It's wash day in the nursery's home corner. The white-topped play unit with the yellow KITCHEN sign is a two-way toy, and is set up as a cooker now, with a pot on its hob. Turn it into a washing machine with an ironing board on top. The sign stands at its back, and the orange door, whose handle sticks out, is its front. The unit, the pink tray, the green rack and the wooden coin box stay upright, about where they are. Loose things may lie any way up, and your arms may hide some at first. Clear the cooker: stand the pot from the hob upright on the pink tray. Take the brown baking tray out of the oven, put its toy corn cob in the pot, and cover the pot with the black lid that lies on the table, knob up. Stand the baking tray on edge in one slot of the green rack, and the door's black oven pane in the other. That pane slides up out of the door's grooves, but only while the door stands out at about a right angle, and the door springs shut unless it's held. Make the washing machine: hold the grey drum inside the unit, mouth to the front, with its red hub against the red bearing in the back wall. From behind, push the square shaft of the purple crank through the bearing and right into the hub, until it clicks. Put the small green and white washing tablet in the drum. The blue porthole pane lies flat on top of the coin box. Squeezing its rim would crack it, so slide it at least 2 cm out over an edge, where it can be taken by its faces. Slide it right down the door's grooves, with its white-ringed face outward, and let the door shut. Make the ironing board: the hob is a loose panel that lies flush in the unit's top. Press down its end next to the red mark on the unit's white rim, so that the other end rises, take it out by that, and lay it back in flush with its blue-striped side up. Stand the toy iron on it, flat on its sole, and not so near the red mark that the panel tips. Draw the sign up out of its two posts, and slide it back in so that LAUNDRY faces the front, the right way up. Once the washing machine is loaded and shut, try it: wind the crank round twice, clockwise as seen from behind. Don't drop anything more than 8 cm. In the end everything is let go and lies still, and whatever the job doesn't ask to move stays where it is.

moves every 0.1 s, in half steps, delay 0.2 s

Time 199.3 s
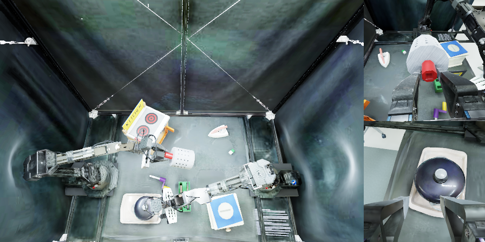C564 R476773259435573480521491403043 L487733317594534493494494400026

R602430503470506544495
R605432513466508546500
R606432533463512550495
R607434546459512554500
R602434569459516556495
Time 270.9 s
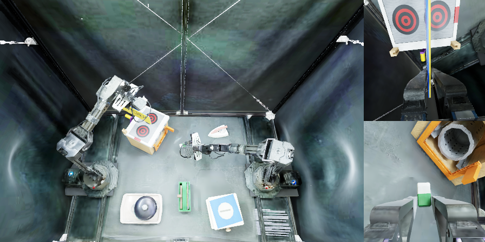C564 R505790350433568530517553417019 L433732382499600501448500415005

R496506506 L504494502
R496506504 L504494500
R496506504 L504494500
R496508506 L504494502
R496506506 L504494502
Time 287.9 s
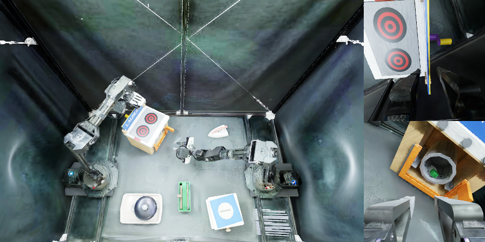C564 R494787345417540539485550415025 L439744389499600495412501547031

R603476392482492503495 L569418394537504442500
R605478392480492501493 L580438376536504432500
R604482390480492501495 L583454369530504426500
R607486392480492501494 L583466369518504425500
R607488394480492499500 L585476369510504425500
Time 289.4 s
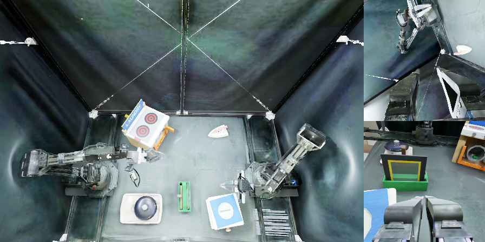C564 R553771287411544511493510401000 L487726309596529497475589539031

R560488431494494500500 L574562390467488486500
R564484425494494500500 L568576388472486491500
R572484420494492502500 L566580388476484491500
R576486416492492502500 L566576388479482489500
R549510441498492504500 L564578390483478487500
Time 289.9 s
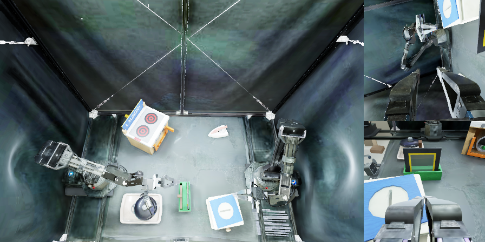C564 R568769274411546505495500400000 L503740284598519497482597516031

R520532467504496504500 L562580393485476485500
R501542486506498502500 L559584395487474479500
R495546490508496502500 L557586397489472475500
R494538494508496504500 L544582418493476474500
R492532496508496504500 L529578438495480478500
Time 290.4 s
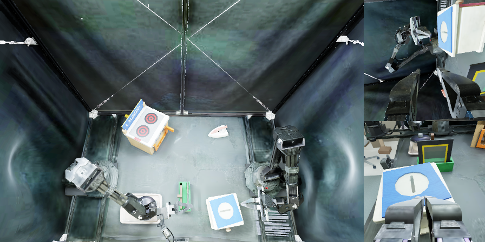C564 R574773266411546501497496400000 L518760261599509514491599505031

R494520496508496504500 L514562469497488484500
R496512498508498504500 L503550486497494490500
R498508498508498502500 L500524496496498494500
R498506498508496502500 L498502494496500494500
R498504498506496502500 L498488496496500494500
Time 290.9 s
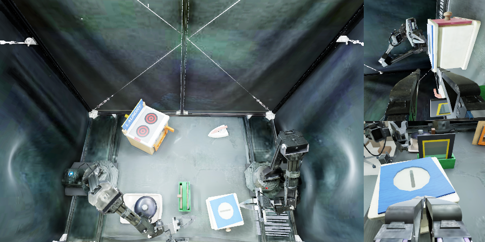C564 R573777266411546501497496400000 L521776254597502523497600504031

R498504500508496504500 L498486496498500494500
R498506500508496504500 L498486496496502494500
R498504498508496504500 L498488496498502494500
R498504498508496502500 L498488496
R498504498508496502500 L496488496
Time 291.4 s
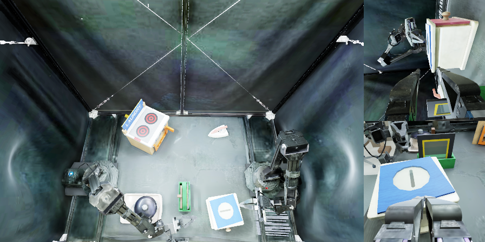C564 R573777266411546501497496400000 L522776254597501523498600504031

R498504498508496504500 L496488496
R498504498508498504500 L496488496
R498504498508496504500 L496488496
R498504498508496502500 L496488496
R498504498508496502500 L496490498
R498506498508496504500 L496492498
R500506498508498504500 L496496498
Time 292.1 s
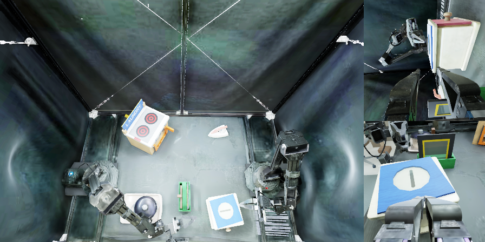C564 R573777266411546501497496400000 L522776254597499523500600503031

R500504498508496504500 L498496498
R500504498508496502500 L498496498
R498504498506496502500 L500494500
R498504498506498502500 L500496500
R500506498508496502500 L500496500
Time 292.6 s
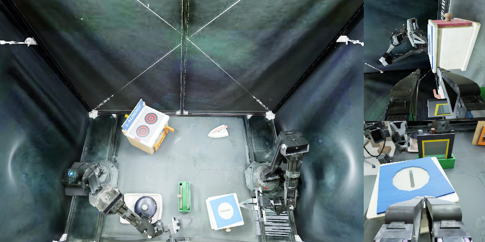C564 R573777266411546501497496400000 L521776254597499522500600503031

R500504498508496504500 L500494500
R500504498508496504500 L500494500
R500506498508496502500 L500496500
R500506498508496502500 L500494500
R498506498508496502500 L500496500
R498510498508496504500 L500494500
R498516498510496503500 L500494500
R498520498512496503500 L500494500
R498522498512494503500 L500496500
R498516498510496503500 L500494500
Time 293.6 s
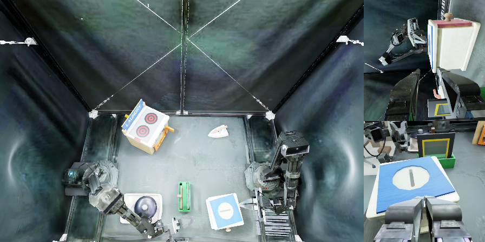C564 R573778266411545501497497400000 L521776254597499522500600503031

R498510498508496504500 L500496500
R498508500508496504500 L500496500
R498508500508496502500 L500496500
R498508498508496502500 L500496500
R498508500508496502500 L500496500
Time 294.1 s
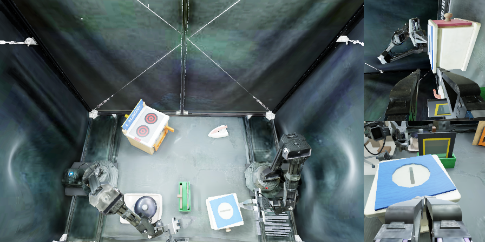C564 R573779266410545501497498400000 L521776254597499522500600503031

R498508500508496502500 L500494500
R498508500508496502500 L500496500
R498508500508496502500
R498508500508496502500
R498508500508496502500
R498508500508496502500
R498508500508496502500
R496506498508496502505
R492502498508496502500
R482502497508496502500
R474504495508498502500
R468506494508498502500
R470506492508498502500
R469510490508496502500
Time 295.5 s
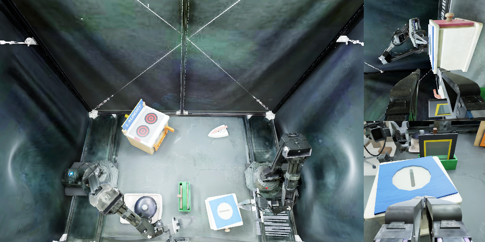C564 R569779266410544501497497400000 L521775254597499522500600503031

R471512487508496502500
R481512489508496500500
R483508489508496500500
R483508489508496498500
R481504489508496498500
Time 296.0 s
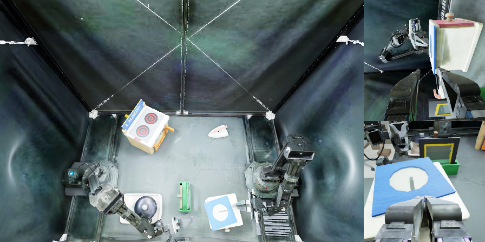C564 R564779265410543502497498400000 L521775254597499522500600503031

R482502491508496500500
R483506489506496500500
R483506487506496500500
R485508489506496500500
R489506491506496500500
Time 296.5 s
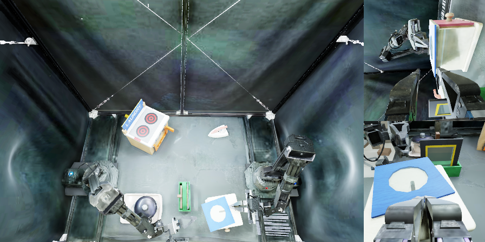C564 R560778264410544501498498400000 L521775254597499522500600503031

R496508492506498500500
R498506492506498500500
R498506492508496500500
R500500500500500500500
hold
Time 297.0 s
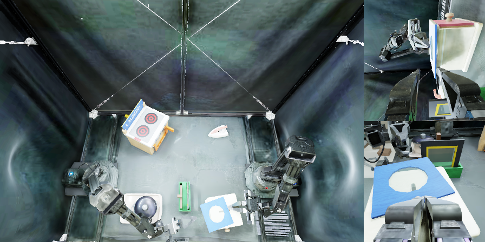C564 R559778264410543501498498400000 L521775254597499522500600503031

hold
R500504498
R500506498
R500506498
R500504498
R500506498
R500504498
R500504498
R500504498
R500504498
R500504498
R500504498
hold
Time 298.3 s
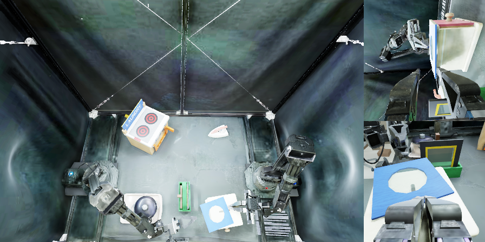C564 R559778264410544502497497400000 L521775254597499522500600503031

hold
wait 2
R510474501 L502506498
R518446505 L506512498498498500500
R513442515512502495500 L510518495
R501450524522504491500 L512522493500496500500
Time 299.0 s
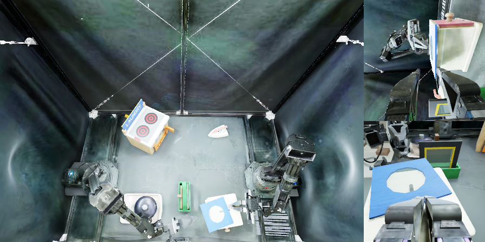C564 R560775265410543503497500400000 L521775254597499523500600502031

R478474547539508480500 L512526493
R461490562553512473500 L512524495
R452498573556512465514 L514522497
R450500571554510461507 L518518499
R448500571550506455505 L522514503
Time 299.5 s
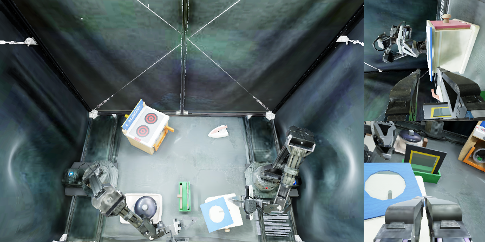C564 R556770277418552523497537407004 L523778253597499524500600502031

R448500571548502451500 L524510505
R444500571541496450505 L520510509
R444500573539494446505 L517508513
R440500575531488446507 L511510511
R438498577527482445505 L508508508
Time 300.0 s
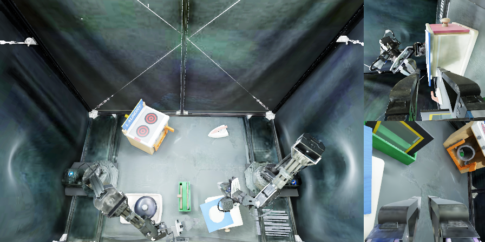C564 R546772295441565547522569431011 L525779252597499523501600501031

R436498577521476447508 L508508508
R434498580517472447506 L508508508
R434496580513464451508 L508508508
R432496580510460455505 L508508508
R430494580508454460507 L509506510
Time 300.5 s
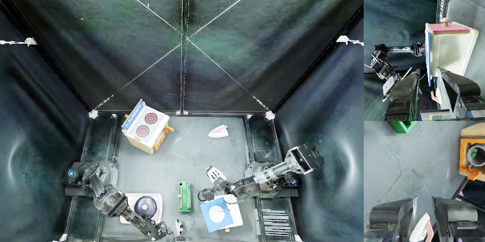C564 R534773314464576553567561458022 L525779252597499523501600502031

R430494580508452462505 L506506508
R430490580506448466508 L504502504
R430490580506444470506
R432490580507442474508
R430488580509440478505
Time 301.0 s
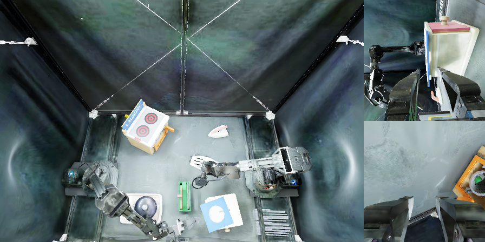C564 R521774332472583547594533499033 L526780253597499524500600502031

R430486580511438481500
R432486580511438483500
R434482580515436487500
R434482580515436489500
R434480578520436491500
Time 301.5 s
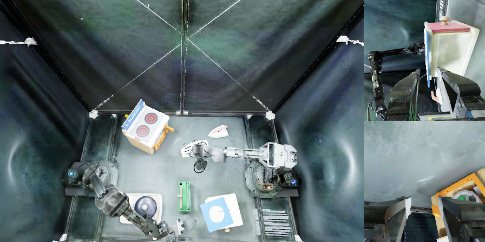C564 R508776350469586540586508550037 L527780253597499524500600502031

R434478578522438493500
R436478575524438495500
R438476575526440497500
R449490559516464503500
R458502542508486508500
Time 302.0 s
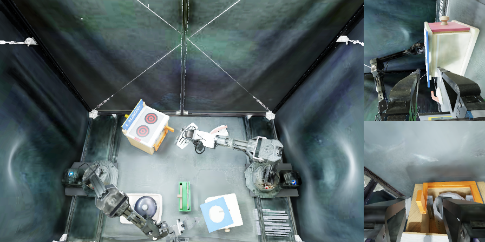C564 R495777366460585535548487587037 L527780253597499524500600502031

R471494520503496510500
R480478509503498510500
R486468507503500510500
R488466509504500508500
R488466507502500508500
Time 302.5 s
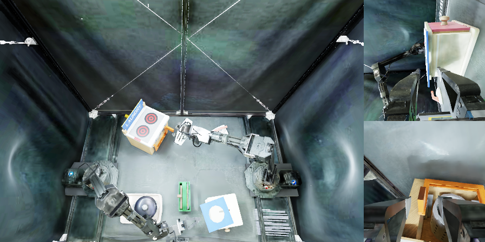C564 R492782371458584534543485589037 L527780253597499524500600502031

R490466507502500508500
R488466507503500510500
R490466507503500510500
R490468505503500510500
R490470505502500508500
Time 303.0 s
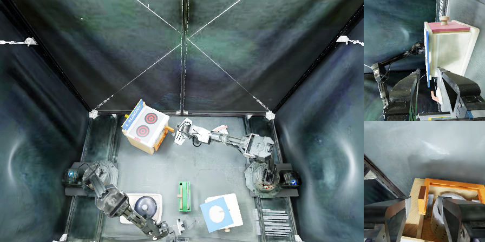C564 R491782371459584534543485589037 L527780253597499524500600502031

R492468506502500508500
R492468504502500508500
R492470504502500508500
R492470504502500508500
R490468505502500508500
R490466507502500508500
R492468504502500508500
R490468505503500510500
R490468505503500510500
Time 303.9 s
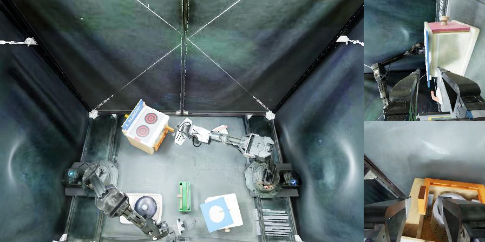C564 R491782371459584534543485589037 L527780253597499524500600502031

R490468505502500508500
R492468504502500508500
R492468504502500508500
R490468505502500508500
R490468505502500508500
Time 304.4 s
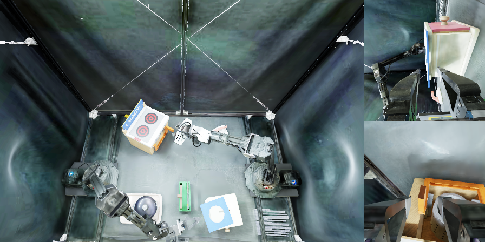C564 R491782371458584534543485589037 L527780253597499524500600502031

R490468505503500510500
R490468505503500510500
R490468505502500508500
R492468504502500508500
R492468504502500508500
R490468505502500508500
R490468505502500508500
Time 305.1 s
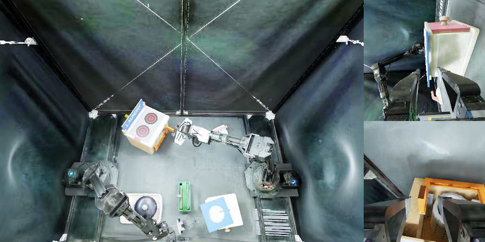C564 R491782371458584534543485589037 L527780253597499524500600502031

R479468515503502514500 L514502505
R467468524503502518500 L533502510
R465476526503502518500 L541500512
R471480526503502514500 L541498516
R477480521503502512500 L531496512
R479480517503502510500 L522496507
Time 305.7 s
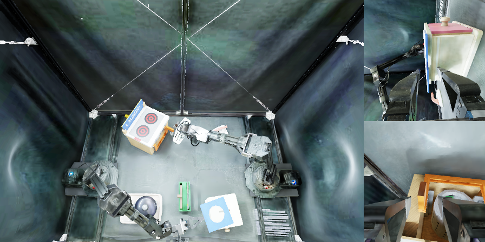C564 R488783373456583535544486589037 L532781254597499524500600502031

R481478517503502510500 L518496503
R481480515503500510500 L516496503
R481476515503500510500 L514496505
R483476517503502510500 L510496507
R483476517503500510500 L506494506
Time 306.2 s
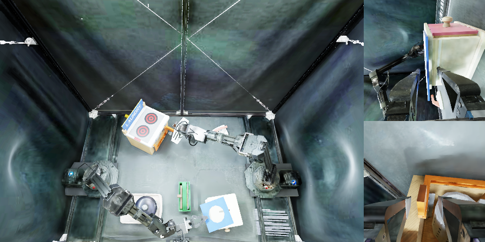C564 R486787375455583534544487589037 L535781255597500524500600502031

R485472513503500510500 L504496502
R487468513505500510500 L504494502
R489462513505502510500 L504494502
R489464511503502510500 L502496504
R488462509503500510500 L502496504
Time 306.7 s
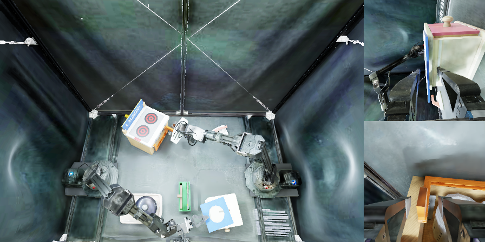C564 R485789376455582535544487589037 L536781255597499524500600502031

R488464507503500510500 L502496504
R491464511503500510500 L502496504
R490464509503500510500 L502496504
R490464509502500508500 L502496504
R492464508504500508500 L502496502
R491464511504502508500 L502496500
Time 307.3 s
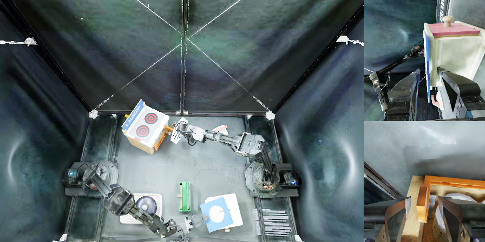C564 R485789376455582534544487589037 L536781255597499524500600502031

R490464509505500510500 L502496498
R490462507503500510500 L502496498
R490464507503500510500
R490464507502502508500
R490464509502502508500
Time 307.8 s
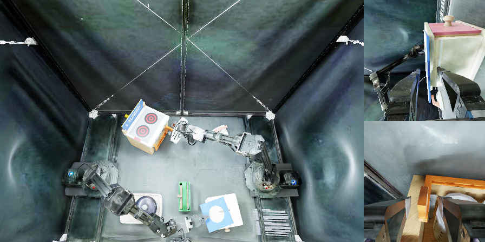C564 R485788376455582535544487589037 L536780255597499524500600502031

R490464507502500508500
R490462507503500510500
R488462507503500510500
R490462507503500510500
R490462507503500510500
R490462507503500510500
R490462509503500510500
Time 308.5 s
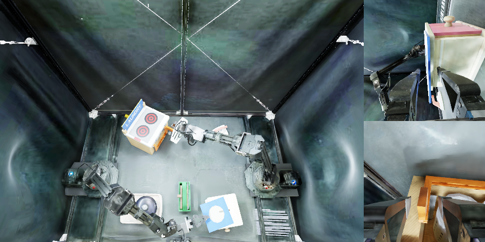C564 R485789376455582535544487589037 L536780255597499524500600502031

R492464508502500508500
R492462508504500508500
R490462509505500510500
R490462509505500510500
R490462509503500510500
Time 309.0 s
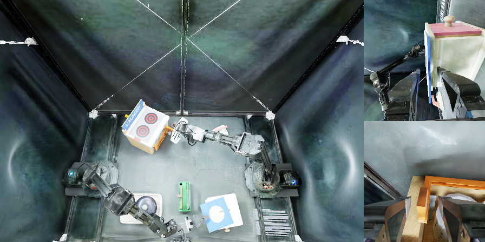C564 R485789376455582535544487589037 L536780255597499524500600502031

R492462506502502508500
R492462508502502508500
R490460509503500510500
R488460507503500510500
R490460509503500510500
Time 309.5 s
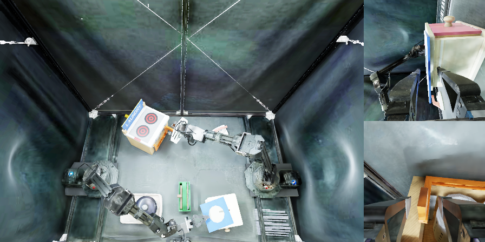C564 R485789376455583535544487589037 L536780255597499524500600502031

R490460509505500510500
R491460511505500510500
R490460509505500510500
R490460509503502510500
R492462508503502510500
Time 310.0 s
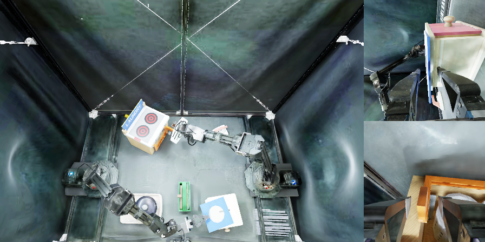C564 R485788376455582535544487589037 L536780255597499524500600502031

R492462506503502510500
R492462506503502510500
R492464506502500508500
R492462506502500508500
R492464506502500508500
R490460509503500510500
R490460509503500510500
